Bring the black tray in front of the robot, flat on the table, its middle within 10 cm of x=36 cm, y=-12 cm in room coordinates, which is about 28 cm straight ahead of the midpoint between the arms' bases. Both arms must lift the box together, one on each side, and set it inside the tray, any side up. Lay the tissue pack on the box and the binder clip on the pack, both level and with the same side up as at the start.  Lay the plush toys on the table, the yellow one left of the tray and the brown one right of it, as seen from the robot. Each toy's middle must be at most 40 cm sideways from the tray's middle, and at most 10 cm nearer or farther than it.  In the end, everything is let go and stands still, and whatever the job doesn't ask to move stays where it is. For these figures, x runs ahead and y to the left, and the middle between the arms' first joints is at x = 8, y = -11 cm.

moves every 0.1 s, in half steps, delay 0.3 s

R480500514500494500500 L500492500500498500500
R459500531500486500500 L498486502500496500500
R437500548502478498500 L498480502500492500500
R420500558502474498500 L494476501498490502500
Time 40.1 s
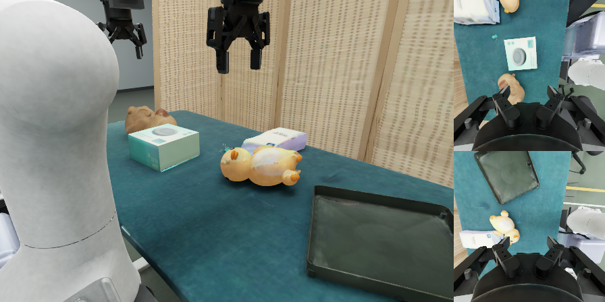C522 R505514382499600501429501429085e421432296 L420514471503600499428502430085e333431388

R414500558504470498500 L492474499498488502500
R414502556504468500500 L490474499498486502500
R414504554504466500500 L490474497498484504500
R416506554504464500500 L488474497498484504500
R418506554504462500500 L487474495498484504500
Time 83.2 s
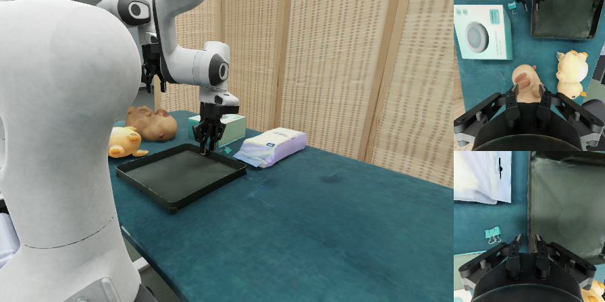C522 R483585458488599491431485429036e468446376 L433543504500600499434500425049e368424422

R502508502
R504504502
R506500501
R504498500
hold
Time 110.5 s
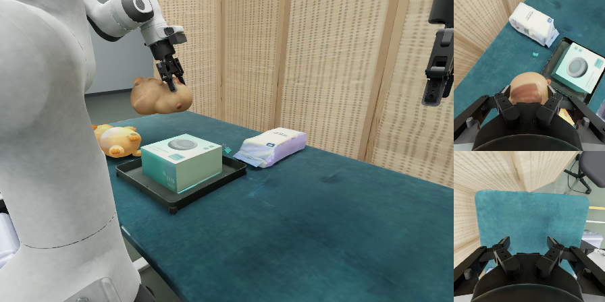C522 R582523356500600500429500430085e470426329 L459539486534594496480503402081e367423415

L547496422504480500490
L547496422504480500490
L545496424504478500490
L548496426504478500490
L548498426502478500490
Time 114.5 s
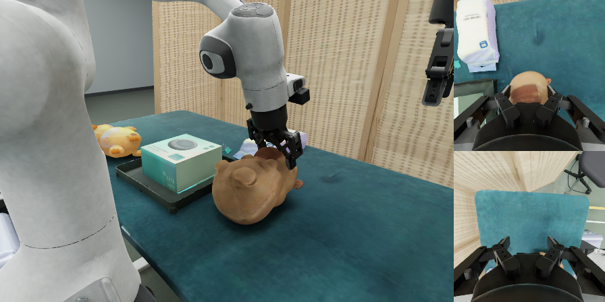C522 R582523356500600500429500430085e470426329 L528567396524594524560505420080e420451425

L511522495
L509524495
L509522493498498498514
L507518491498498500506
L507514489498500500506
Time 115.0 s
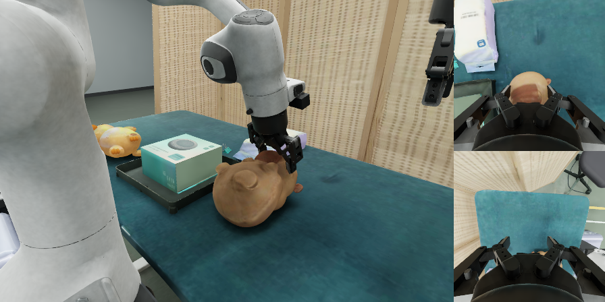C522 R582523356500600500429500430085e470426329 L529570396524594525560506420080e422453424

L507510489
L507506493
L507506493
L507504495
L505504495
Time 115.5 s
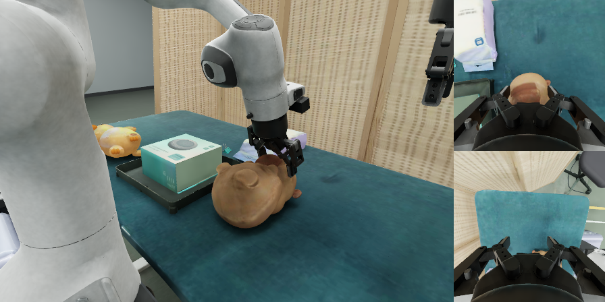C522 R582523356500600500429500430085e470426329 L529572396524594525561506421085e422454424

L504504498
L502504498
hold
hold
hold
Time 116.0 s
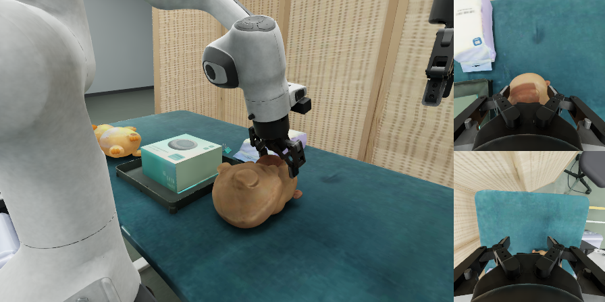C522 R582523356500600500429500430085e470426329 L530572395524594525561505421085e423454424

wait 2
R495500525 L500478500
R488500550500500502500 L498454500
R483500575502500504500 L497438508498504502500
R478500589505500505500 L494424517498506502500
R479500593507500505500 L487430542500514504500
R479502593507500505500 L481442565501520506500
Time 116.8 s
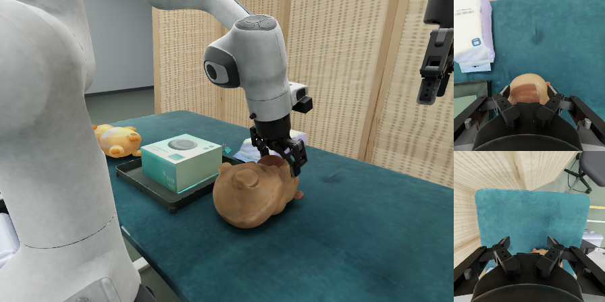C522 R581523360499600500429499430085e470426329 L531571395525594524561504421085e423454424

R480502591507500507500 L473460580499526508500
R480502591507502507500 L468474584497530510500
R480500591509502507500 L463482583497532510500
R480500591509502507500 L463482579497536510500
R480500591509502507500 L462482573497538508500
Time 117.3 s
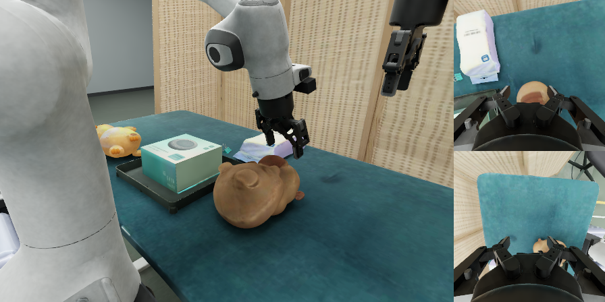C522 R576523377496600502429499429085e471427332 L534562403526594521553504415085e419451427

R481500593509502509500 L462480571497540508500
R481500593509500509500 L462482571497540508500
R481500593509500509500 L464482571497542508500
R483504593509502509500 L466484568497544506500
R483506593509502509500 L467486566495546505500
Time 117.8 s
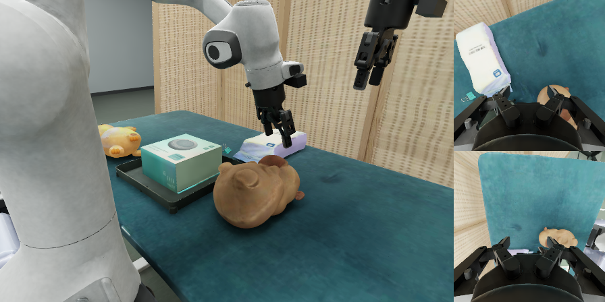C522 R572523394492599507429499429085e473428336 L533562419526596513533503406085e415450437

R483512593509502509500 L469490564495546505500
R483518593509500509500 L471494564494546503500
R484528590509500509500 L475496561492546503500
R484534588509502507500 L477498559492548501500
R488544584509502507500 L478498557492548501500
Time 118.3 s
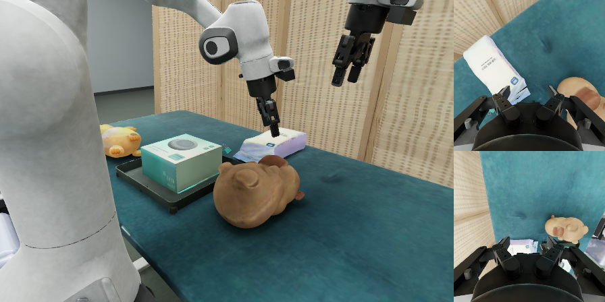C522 R567524411487599511429499429085e477431341 L531560434526596505508503400085e410450446

R490550584511502507500 L483498558492548499500
R495556581513502505500 L487498558492548499500
R497562579513502505500 L491498559492546497500
R501568574512504503500 L491500559492546497500
R500570572510504503500 L491502559492544499500
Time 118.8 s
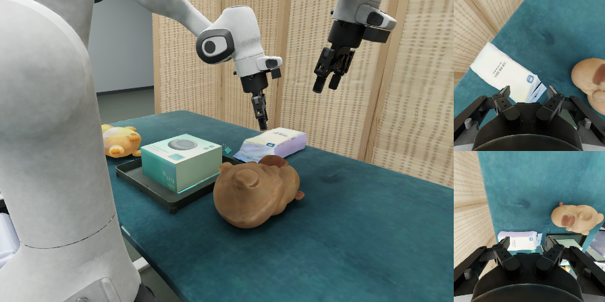C522 R562531426480597515430497429085e482435346 L528561449527596496480501402085e405453457

R500574570510504503500 L491502559492544499500
R502576568510504503500 L493502559490544497500
R503578564510504503500 L493504557490542497500
R503580560510504501500 L493504557490540497500
R504578554510502501500 L494506551491536495500
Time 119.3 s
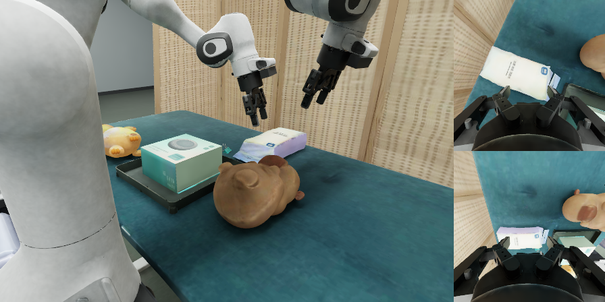C522 R559544437476595519430496429085e488440352 L527563463528595487456501410085e401459467

R506570548510502499500 L495504543491532495500
R509558541510502499500 L496500533492528497500
R512536531510502497500 L496494515492520499500
R513528527508500497500 L497492508492518499500
R513524525507500495500 L496490504494516499500
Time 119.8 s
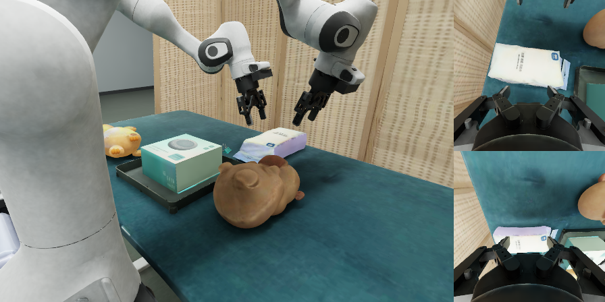C522 R556558445472594521429495429085e494447357 L526567476528594480439501421085e399467474

R511524525507500495500 L495488505494514501500
R509524523507500495500 L493488507494512501500
R509524523507500495500 L493488505494512501500
R511522521507500495500 L493488505494512501500
R511522521507500495500 L493488505494512501500
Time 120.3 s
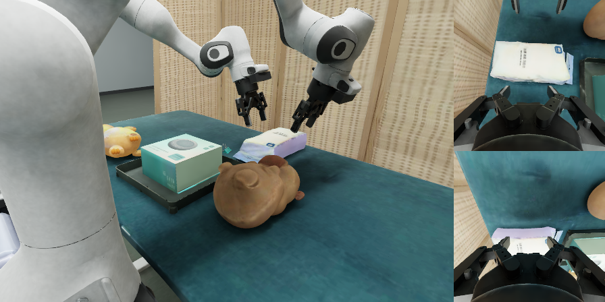C522 R556564448472593523429495430085e496451359 L526569480528593477434501425085e399472476

R510520519507498495500 L492486503494512501500
R512514517507498495500 L492484499494510501500
R512510515507498495500 L491482495494508501500
R512506515507498495500 L493482491494508501500
R512504513507498495500 L493480491494508501500
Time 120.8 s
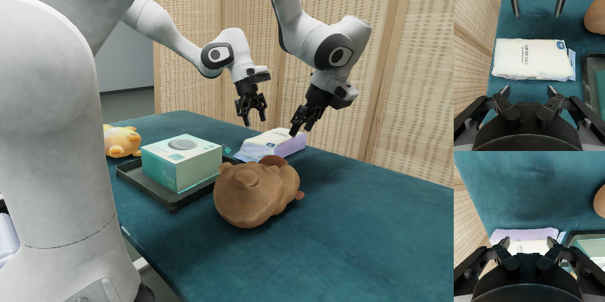C522 R556567449471593523429495430085e498453361 L526570483527593476431502427085e399474477

R512502513507498495500 L493480489494508501500
R509502509505500495500 L493480489494506501500
R507502505 L493482493496504500500
R502502502 L494488497
L494494499
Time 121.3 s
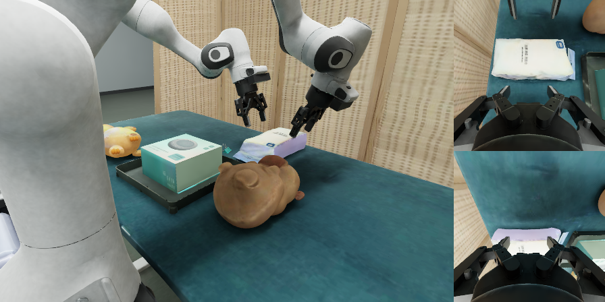C522 R557568451472593525429497430085e498454361 L526570483527593475430501428085e398474478

L496500498
L498502496
L498502496
hold
hold
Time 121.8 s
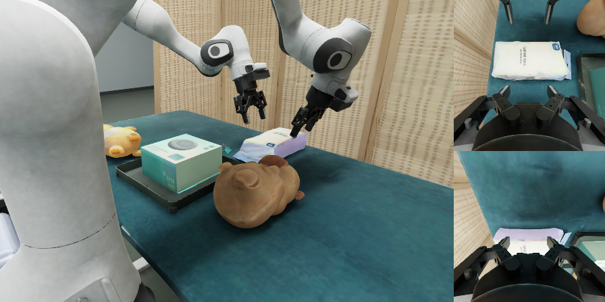C522 R557568452473593526429499430085e498454361 L526568483527593473429500430085e397474478

hold
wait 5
R496522500 L502522500
R494544503 L504546498
R495568507 L508568497
R495582509 L511584495
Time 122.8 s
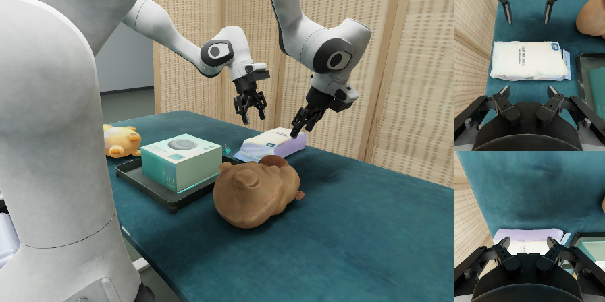C522 R557568451473593526429499430085e498454362 L525568482526593473429499430085e398474478

R492580515 L521582489
R488572520 L529576487
R483544530 L538550483
R478520537 L546528482
R475504545 L552512480
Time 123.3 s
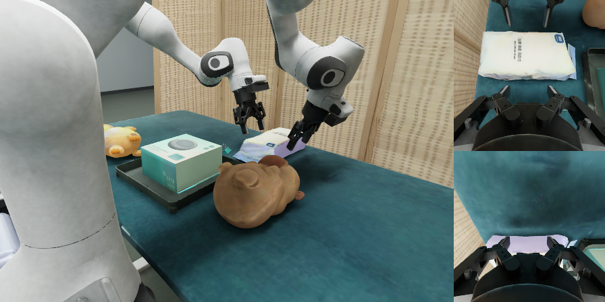C522 R555580452473593525429498430085e500458364 L525579480525593472429498429085e400477478

R471496548 L556506477
R475472541 L550482480
R474448539 L546458479
R472424537 L540434479
R468406534 L535416476
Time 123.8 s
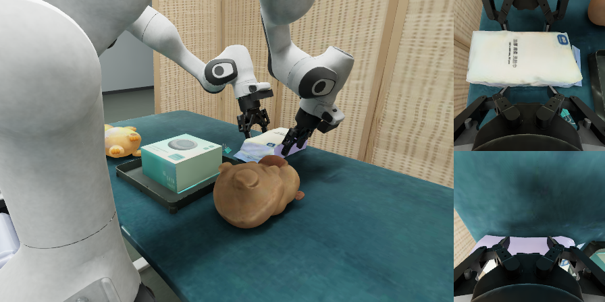C522 R552585455474593525429500429085e500460366 L528583477525593473429499430085e404480476

R463420530501498506500 L531428472
R459440527499498508500 L526450467
R456464523499498508500 L524472465
R454478519497498510500 L522488463494500501500
R454484519497498510500 L522494461494500499500
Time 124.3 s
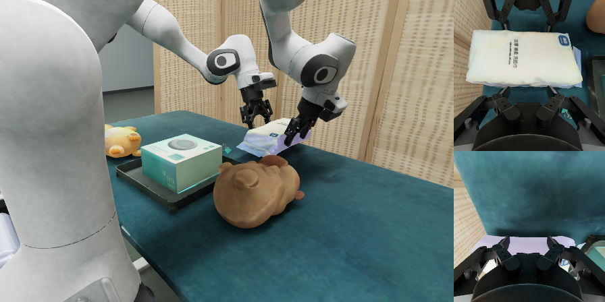C522 R555576457477593527429503430085e498457365 L531574479526593475429501430085e404476475

R456482519497498508500 L524492463494500499500
R456482521497498508500 L524492463494500499500
R456482521497498508500 L524492463494500499500
R445460514499498508500 L513470456494500499500
R435436510499496508500 L502446451494500499500
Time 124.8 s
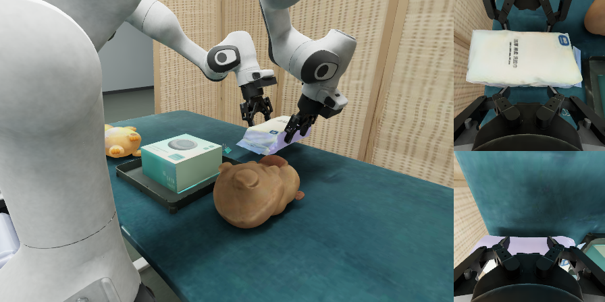C522 R554574457477593527429502430085e497456365 L531573479525594475429501430085e404474474

R417414500499496508500 L485426443494500497500
R403400493499496510500 L468410437
R388400487497498510500 L454410431
R377404482499498510500 L443416426
R368418477499498510500 L435428423498498498500
R364428474499498510500 L430440420
R362442472499496508500 L428454418
